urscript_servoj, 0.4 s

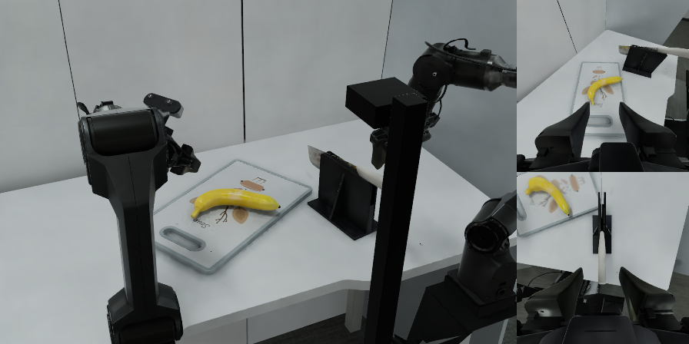R joints 33 60 -48 -9 66 23, 195 -220 201, 32 6 -95, 19 -98 0, 59. L joints -4 84 -54 -59 47 91, 336 137 198, 39 -65 -65, -86 -51 0, 49. Camera -663 412 800, 79 -33 -52, -39 -92 0
servoj([0.5765, 1.0417, -0.8410, -0.1525, 1.1554, 0.3947]) # right
rq_move(104) # right
servoj([-0.0661, 1.4714, -0.9342, -1.0322, 0.8127, 1.5922]) # left
rq_move(130) # left

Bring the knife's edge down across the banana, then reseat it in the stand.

servoj([0.5825, 1.0307, -0.8577, -0.1643, 1.1630, 0.4036]) # right
rq_move(103) # right
rq_move(127) # left
